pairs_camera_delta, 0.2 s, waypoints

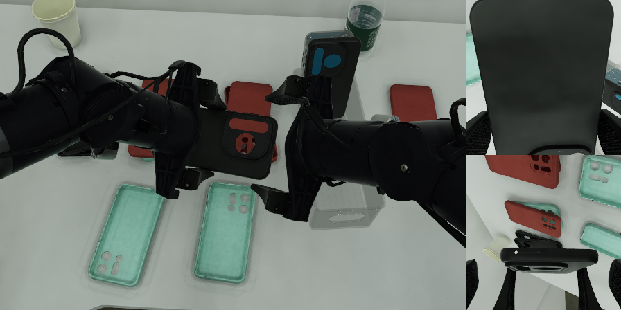R 45 -13 570, -48 -7 88, -17 99 -2, 99. L -31 -21 612, 44 11 89, 18 -98 3, 78. Camera 691, 0 -50 -86

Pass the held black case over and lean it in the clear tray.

R: position x=-13 y=-2 z=+6 rotation rx=+0.8 ry=+0.1 rz=+0.4 grip=+1 | L: position x=+4 y=-5 z=-9 rotation rx=+0.7 ry=+1.4 rz=-1.3 grip=-10
